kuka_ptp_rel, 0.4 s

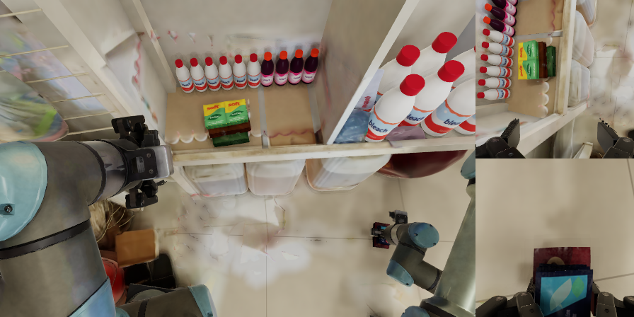R joints 66 -4 130 -221 -88 -199, 346 -379 50, 10 -1 -100, -9 -100 0, 55. L joints -69 -46 -124 -75 80 277, 339 318 774, 44 -1 -90, -88 -22 -43, 88. Camera 177 108 1241, 35 11 -93, 12 -99 -7

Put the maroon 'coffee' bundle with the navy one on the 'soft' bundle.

R: PTP_REL {A1 0.91, A2 -1.92, A3 1.20, A4 0.69, A5 0.00, A6 0.95}
R: GRIP(15.1)
L: GRIP(87.6)
